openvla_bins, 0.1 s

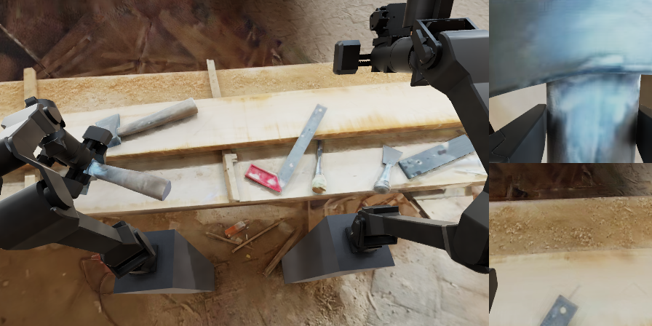R 268 -239 563, -7 -38 92, 100 -7 5, 86. L -404 22 687, -4 39 92, 28 -88 39, 38. Camera 717, 0 -46 -89

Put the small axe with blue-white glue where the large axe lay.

128 128 128 128 128 128 255 139 131 130 126 115 102 0
